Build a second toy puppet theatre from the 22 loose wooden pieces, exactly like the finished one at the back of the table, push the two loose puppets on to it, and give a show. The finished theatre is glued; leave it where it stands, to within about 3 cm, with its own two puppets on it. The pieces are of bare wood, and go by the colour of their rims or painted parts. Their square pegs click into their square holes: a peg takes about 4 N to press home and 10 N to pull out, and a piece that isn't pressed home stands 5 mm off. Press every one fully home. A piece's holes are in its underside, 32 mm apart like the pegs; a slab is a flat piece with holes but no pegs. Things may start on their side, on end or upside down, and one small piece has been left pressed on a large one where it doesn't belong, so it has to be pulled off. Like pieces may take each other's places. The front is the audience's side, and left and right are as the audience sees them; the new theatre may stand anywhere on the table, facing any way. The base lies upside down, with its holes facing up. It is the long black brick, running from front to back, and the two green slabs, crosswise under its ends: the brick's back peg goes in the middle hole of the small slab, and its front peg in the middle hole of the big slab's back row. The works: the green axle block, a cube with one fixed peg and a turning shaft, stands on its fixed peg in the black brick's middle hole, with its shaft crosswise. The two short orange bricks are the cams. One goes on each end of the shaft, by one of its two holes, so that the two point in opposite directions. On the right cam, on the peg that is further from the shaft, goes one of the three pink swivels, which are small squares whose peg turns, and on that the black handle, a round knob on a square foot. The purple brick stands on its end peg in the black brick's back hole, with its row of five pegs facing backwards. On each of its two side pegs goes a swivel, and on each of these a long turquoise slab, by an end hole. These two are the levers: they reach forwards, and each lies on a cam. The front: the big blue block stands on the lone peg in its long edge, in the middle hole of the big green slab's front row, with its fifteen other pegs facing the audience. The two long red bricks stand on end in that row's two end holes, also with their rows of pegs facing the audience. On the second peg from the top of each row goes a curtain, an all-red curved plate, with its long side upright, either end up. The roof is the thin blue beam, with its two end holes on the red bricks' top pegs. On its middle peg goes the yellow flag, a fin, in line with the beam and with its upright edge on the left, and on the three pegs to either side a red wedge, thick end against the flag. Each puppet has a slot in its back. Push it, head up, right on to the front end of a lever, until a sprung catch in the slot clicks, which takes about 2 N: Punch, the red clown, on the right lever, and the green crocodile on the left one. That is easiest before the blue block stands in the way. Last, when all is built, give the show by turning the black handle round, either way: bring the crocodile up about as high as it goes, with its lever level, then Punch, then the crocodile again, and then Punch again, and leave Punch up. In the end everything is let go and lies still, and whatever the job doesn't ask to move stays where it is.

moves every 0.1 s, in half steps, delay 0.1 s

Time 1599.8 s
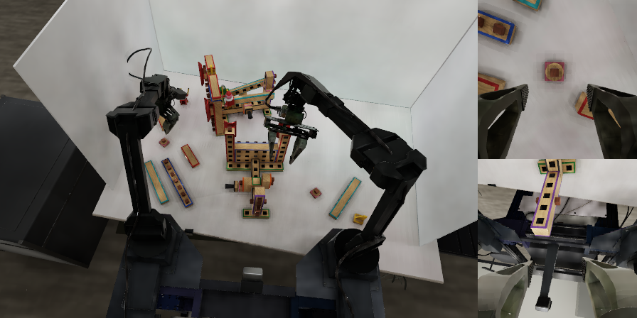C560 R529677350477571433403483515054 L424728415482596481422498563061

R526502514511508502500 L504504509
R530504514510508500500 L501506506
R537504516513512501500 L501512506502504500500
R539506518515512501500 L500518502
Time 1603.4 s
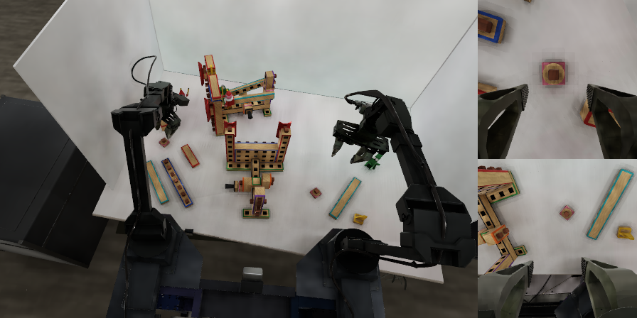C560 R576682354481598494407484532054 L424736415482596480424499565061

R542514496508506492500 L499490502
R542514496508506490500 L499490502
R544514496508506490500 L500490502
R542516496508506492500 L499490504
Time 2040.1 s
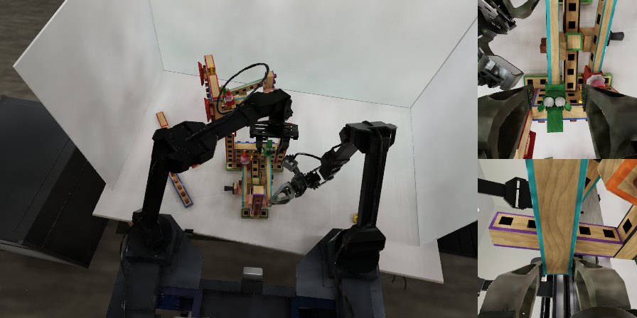C560 R525716333412506452501401485031 L523698370496598483400496503049

L470408486490506502500
L470446503
L469466517
L468474520501498496500
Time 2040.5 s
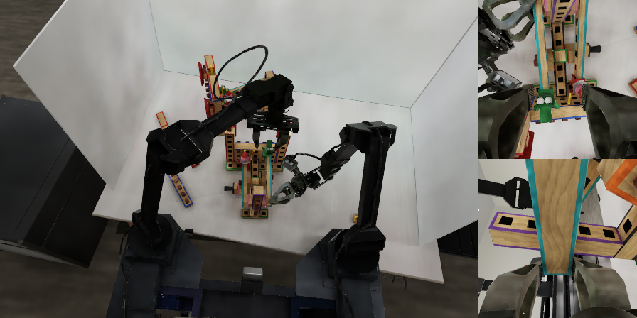C560 R525716333412506452501401485031 L519686367492597476400494508049

L465476518
L464476514
L464480513500496498500
L469486509
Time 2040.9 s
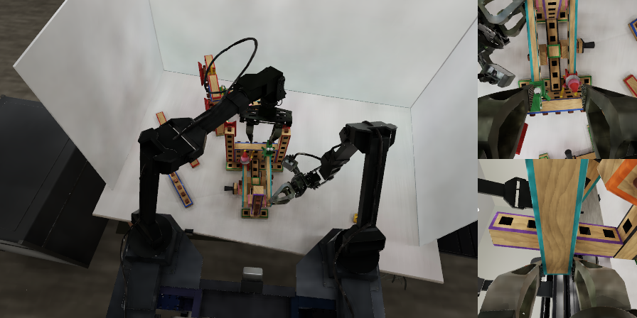C560 R525716333412506452501401485031 L515682369495597476400496507049

L468490512
L468488512503498497500
L464490514
L462490515503496497500
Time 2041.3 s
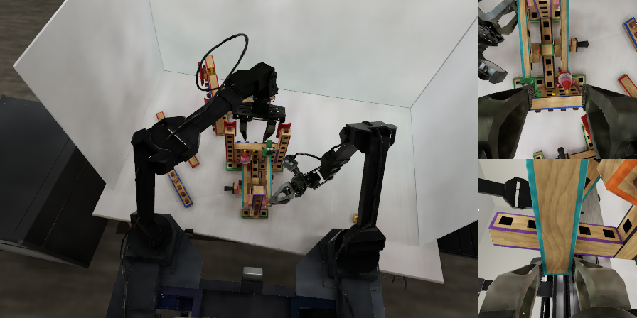C560 R525716333412506452501401485031 L510680371496597476400497506049

L463490517506496499500
L461490519505496497500
L465490516503496497500
L469494516
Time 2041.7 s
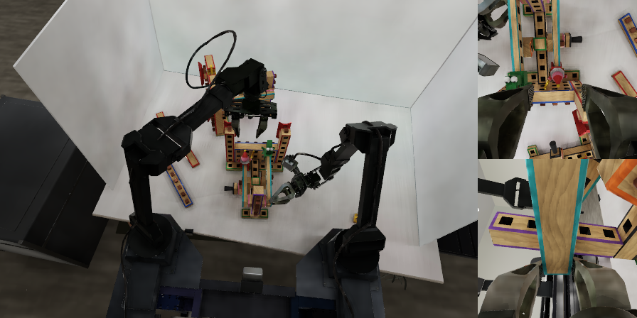C560 R525716333412506452501401485031 L505679373498598478400499504049

L466494514504496499500
L463496511
L464494513505496497500
L460496513503496497500
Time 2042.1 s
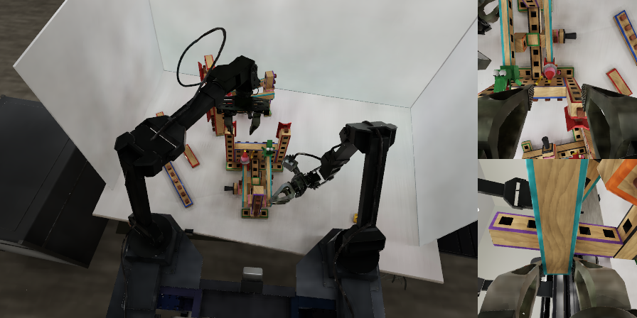C560 R525716333412506452501401485031 L500678375499598479400500503049

L460494513506496499500
L462496511
L462496511504496499500
L465496510
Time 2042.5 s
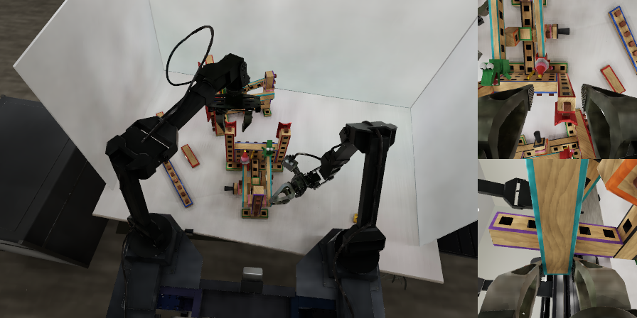C560 R525716333412506452501401485031 L494678377501598482400501501049

L463498511503496497500
L463500509
L463500507504496499500
L461500507504496499500
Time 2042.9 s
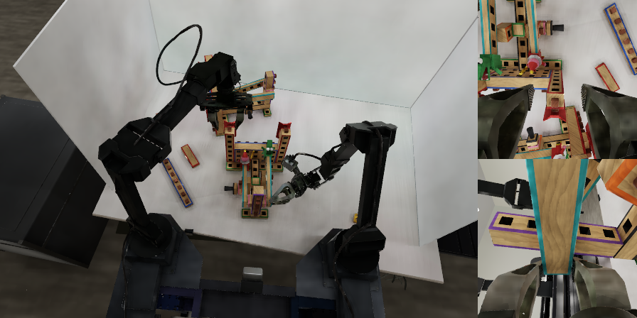C560 R525716333412506452501401485031 L489677379503599483400503499049

L461502507504496499500
L459500508504496499500
L461500507504496499500
L464502506
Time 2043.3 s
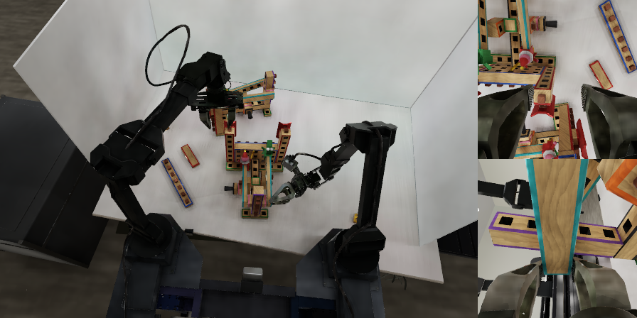C560 R525716333412506452501401485031 L483677380504599486400504497049

L464502506504496499500
L464502502506496499500
L460504503506496501500
L462504503504496501500
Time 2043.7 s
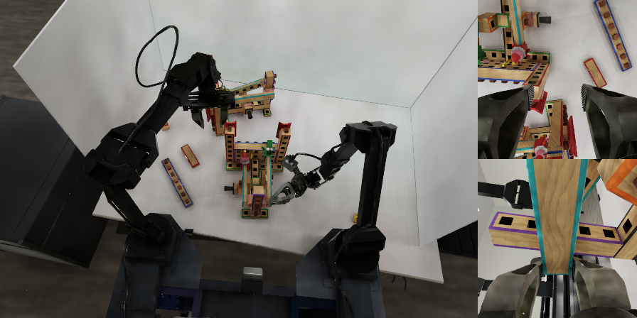C560 R525716333412506452501401485031 L478677380506599488400505496049

L460506503504496501500
L460506503
L460506503502496500500
L464504502504496499500
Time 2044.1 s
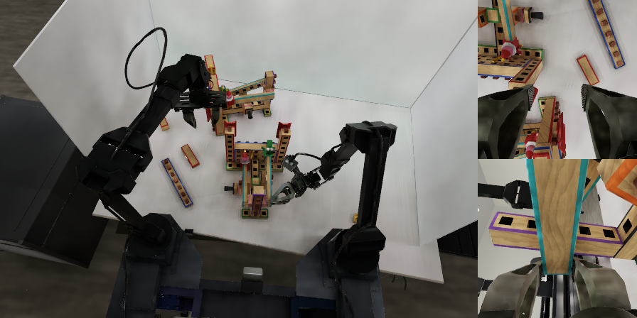C560 R525716333412506452501401485031 L472677381506599491400506494049

L465504500504496499500
L465506498504496501500
L462508496
L460508497502496501500
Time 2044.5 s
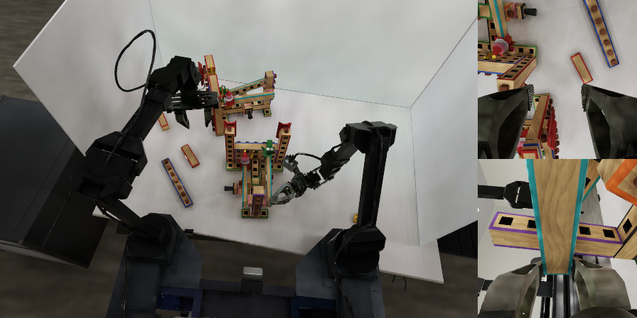C560 R525716333412506452501401485031 L467677381507600494400507493049

L460510497502496501500
L460510497504496501500
L460510497
L465510498502496501500
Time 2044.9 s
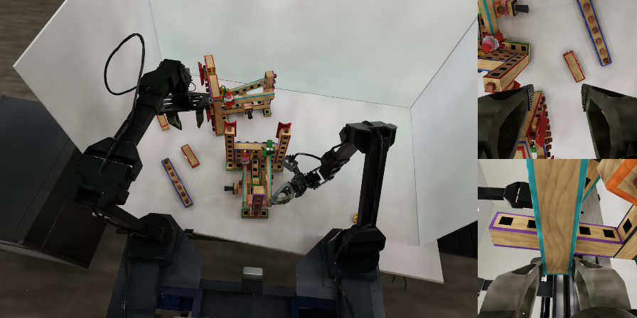C560 R525716333412506452501401485031 L461677380507600497401507491049

L466508496
L463512492503496503500
L463512492504496501500
L461512493505496503500
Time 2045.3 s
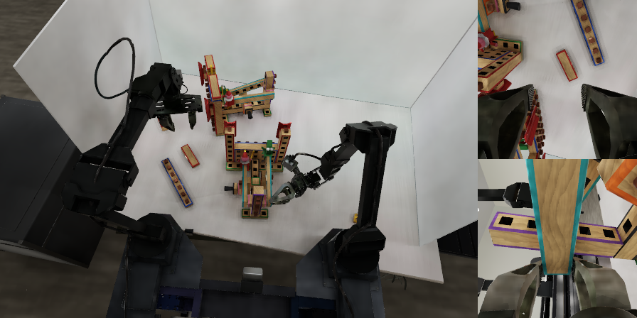C560 R525716333412506452501401485031 L455678379507600499401507489049

L463512492
L463514492502496501500
L461512493
L465512492502496501500
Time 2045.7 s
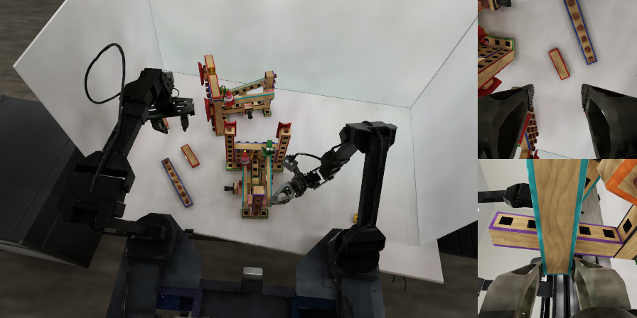C560 R525716333412506452501401485031 L450679377507600502401507488049

L467512491502496501500
L469514489503496503500
L466516485503498503500
L464516486503498503500
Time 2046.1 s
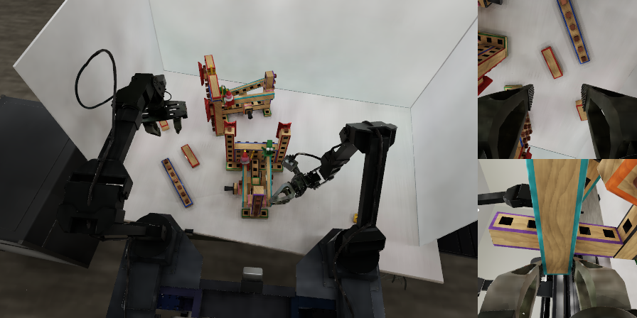C560 R525716333412506452501401485031 L445680376506600505401507486049

L464516488503496503500
L464516488503496503500
L466518485
L469516489502496501500
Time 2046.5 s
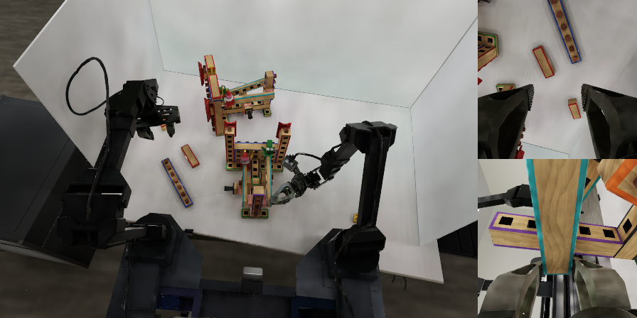C560 R525716333412506452501401485031 L439681373505599509401506485049

L470516486
L470516484502496501500
L469518483501496504500
L471520482501496504500
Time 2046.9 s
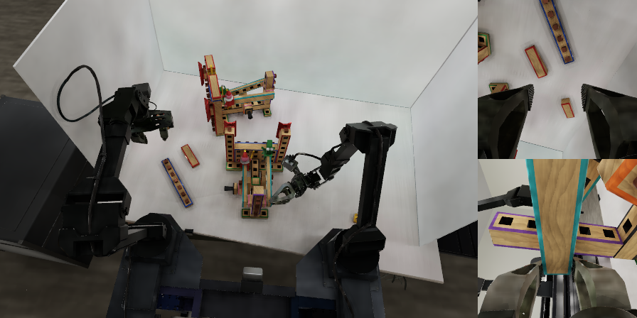C560 R525716333412506452501401485031 L435682371504599512402506483049

L474520484
L474518486500496502500
L474518487
L476518487500496502500
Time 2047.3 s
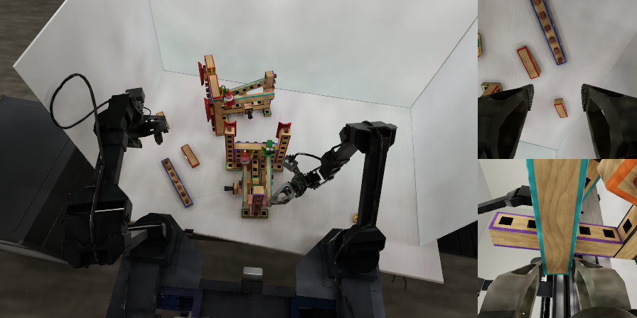C560 R525716333412506452501401485031 L431684368502599514402505482049

L481516488
L484514491500498502500
L486514491
L486514491
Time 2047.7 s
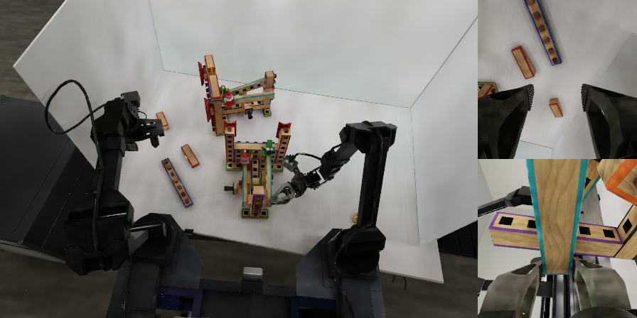C560 R525716333412506452501401485031 L428685366501599515402504480049

L486516491499498502500
L486516493
L488516493
L488516493
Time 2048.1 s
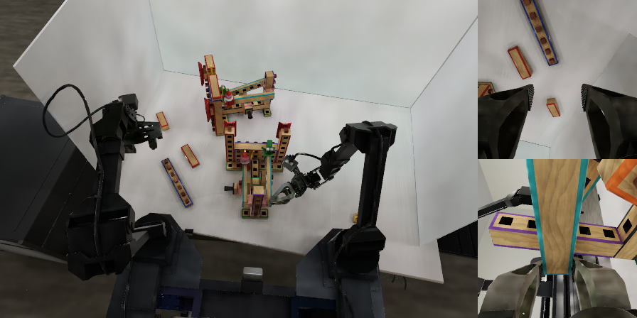C560 R525716333412506452501401485031 L426686365500599517402504480049

L488514493499498502500
L488514491
L488514493
L488516491
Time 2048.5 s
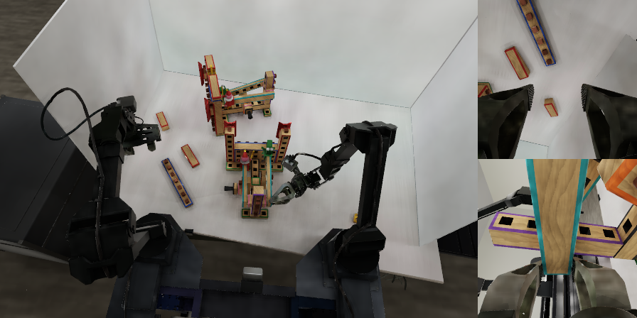C560 R525716333412506452501401485031 L425686364499598518402503479049

L488514493
L488516493498498500500
L488514493
L490514494
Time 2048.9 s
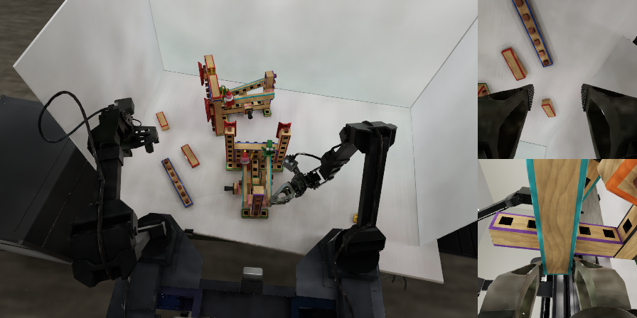C560 R525716333412506452501401485031 L423687363499598518402503479049

L495514495
L498512499
L496510499
L498510499
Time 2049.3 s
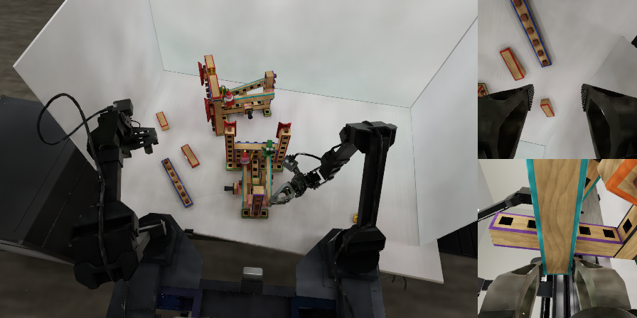C560 R525716333412506452501401485031 L423687362498598519402503479049

L496510499
L496510499
L498512499
L498510500
L498510499
L498510500
L498508500
L498510500
L498508500
L498508499
L498510500
L498508500
L498508499
L498508500
L498508500
L496508501
L498508500
L498508500
L498510500
L498508500
L499508502
R500500502490500500490 L498510500
R500500500480500501490 L498510500
R500502500480500501490 L498506500
R500502502486500501490 L498506499
R500500502490500500490 L498504500
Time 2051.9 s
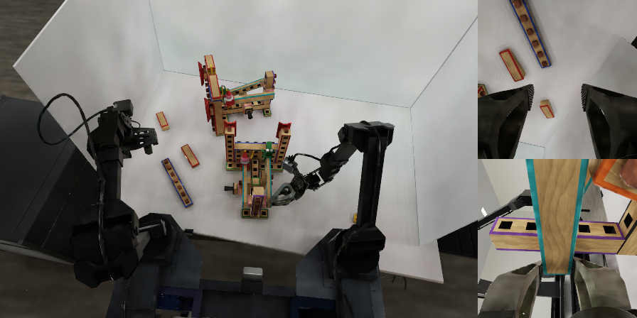C560 R525716332412502452501400494031 L423688362499598518402503479049

R500500500492500500490 L498506499
L500506500
L498506500
L500506498
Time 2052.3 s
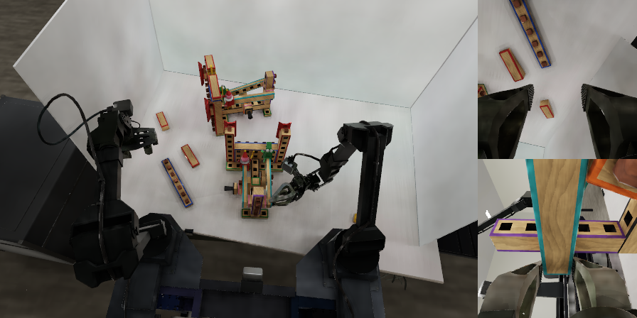C560 R525716332412500453501400497031 L423688362499598518402503478049

L498506499
L498506500
L500506500
L498506500
L498504500
L498506499
L498504500
L498506499
L500506498
L500506498
L498506499
L500504500
L500506500
L500506498
L498504500
L500506500
L500504498
L500506500
L500506500
L500506500
L500506500
L500504500
R500498500498498500525 L500508510493498497512
R500500500498500500525 L501512520488494494512
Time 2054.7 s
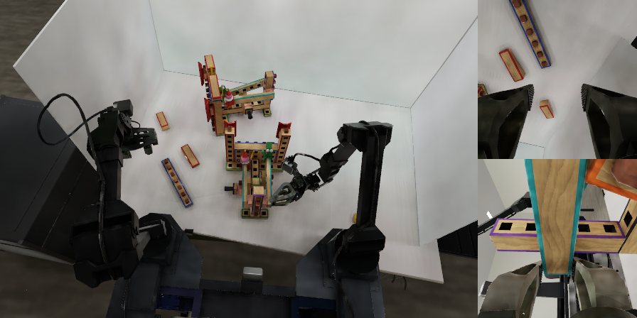C560 R525716333412499453501400499032 L423688362499598517402503478052

R500500500502500501521 L501506529490494494507
L501506533488494494500
L501510533488494494500
L500510537488494494500
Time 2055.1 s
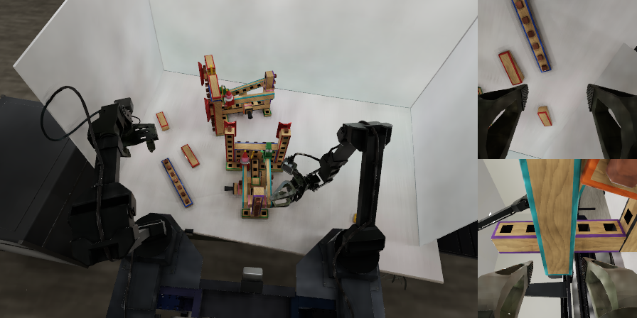C560 R525716333412499452501400501054 L422691365501599510403504475061

L502510534488494493500
L503510532490496494500
R508500498 L501510531491496496500
R515500494 L501514533490496494500
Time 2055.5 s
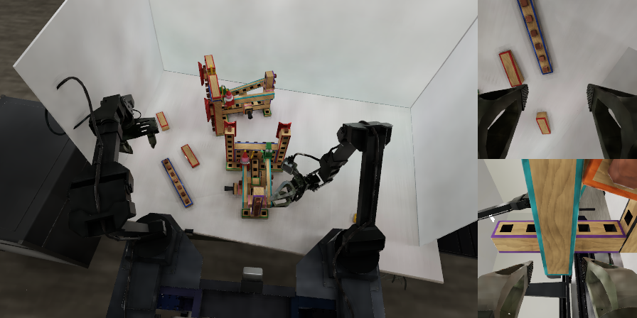C560 R525716333412499452501400499054 L422693370505600503404506471061

R519498494500500498500 L503516532488496494500
R521498493 L503516532488494494500
R521496491501498498500 L501516533489494496500
R519494492 L501512531491496496500
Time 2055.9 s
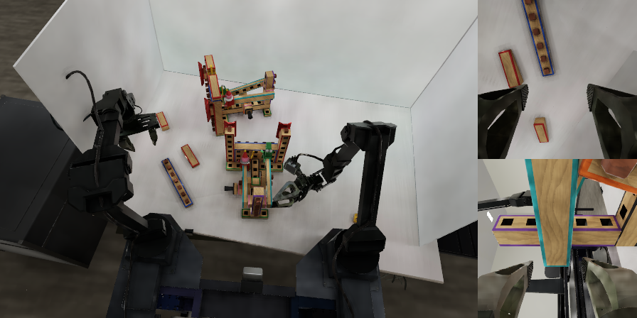C560 R528716332412500452501400499054 L422697375508600495406506467061

R517492492503496493500 L502516528491496496500
R515492494502496491500 L502518528491494496500
R516490496502494489500 L502518528491494496500
R516492498501494487500 L504520528491496496500
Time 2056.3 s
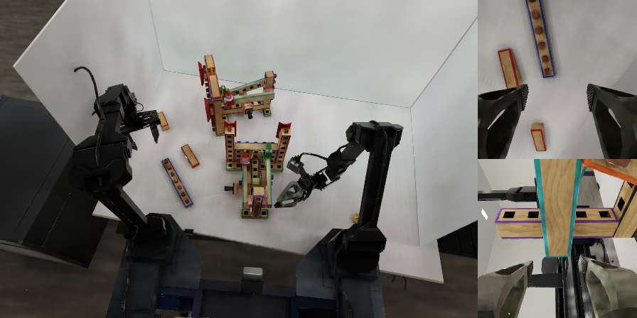C560 R531715332413504451497400497054 L422701378511599489407507464061

R516492498501494487500 L504520528491496496500
R516492498504494489500 L504520528491496496500
R514494499504496491500 L504514524493496497500
R513496501504498491500 L505514523496496499500
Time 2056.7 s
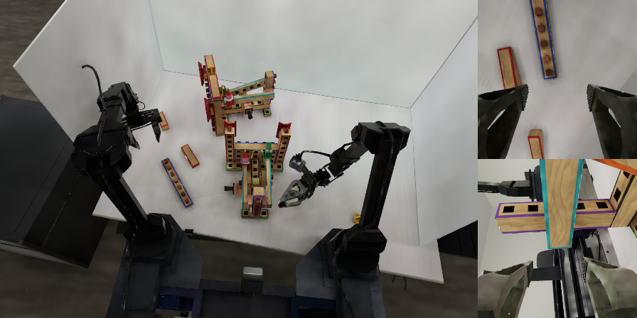C560 R534714332415510448491400496054 L422705382515597483408507461061

R513494503504498489500 L505518521493496497500
R515494503503498487500 L503520522493496497500
R515494503503498487500 L503522522491496498500
R515496503503498487500 L505524521491496496500
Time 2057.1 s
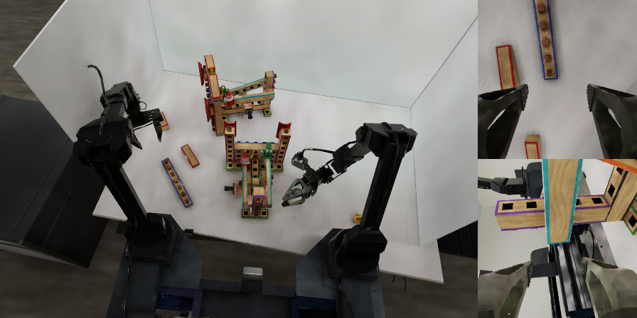C560 R536714332417516447484401495054 L422710385517596478409506458061

R517496502503496487500 L505522521491496496500
R515496505503498487500 L505520519491496498500
R514496507505498486500 L503520520493496497500
R514496509505500486500 L506524517491496498500
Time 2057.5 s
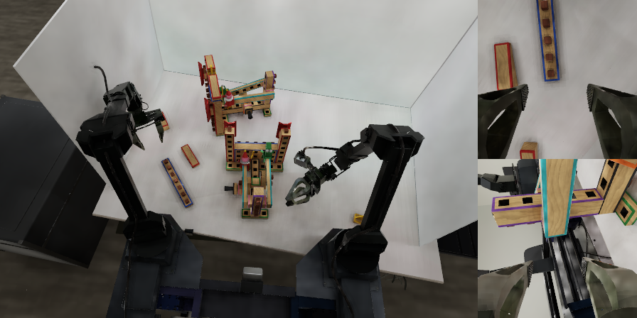C560 R539713332420523445477403494054 L423715387520594472410506456061

R516496509505500486500 L504524518491496498500
R517498510505500486500 L504524518492496500500
R516496509505500486500 L506524517493496497500
R514496509505500486500 L506524517493496497500
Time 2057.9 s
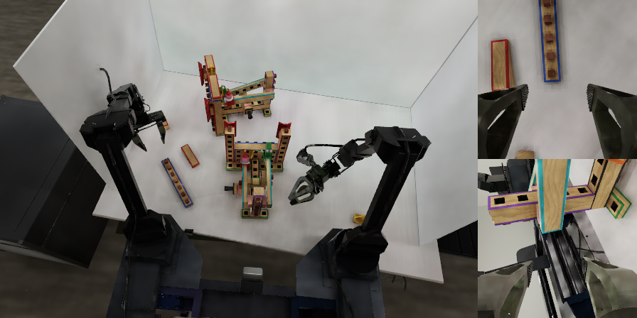C560 R542713333422530445469405492054 L423720389522592467412504453061

R515498511506500488500 L506520517494496499500
R515498511506500488500 L507522513494496499500
R517498510505502486500 L507522513494498499500
R517498510505502486500 L507524513493498497500
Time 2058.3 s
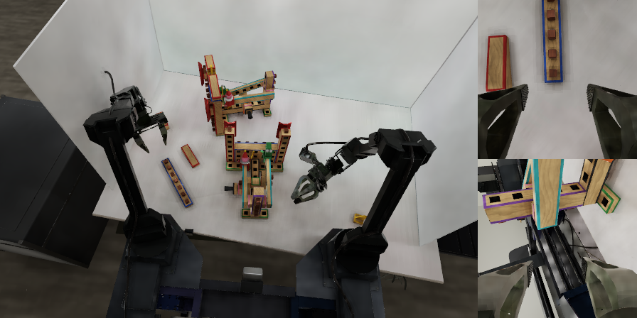C560 R544712333425537445462408490054 L423726390524590463413503451061

R517496512507502486500 L507524513493496497500
R517496512507502486500 L509524510494496499500
R517496510505502486500 L509524510494496499500
R515498511506502488500 L509518510496498499500
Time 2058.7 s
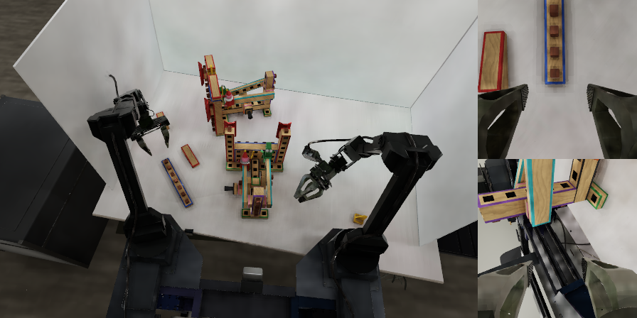C560 R547712334428544447455411488054 L424732391526587459414502449061

R517496512505504486500 L509516504
R520496516506504482500 L512518497498500500500
R526496516508506480500 L513520495
R526494516510506479500 L513524487
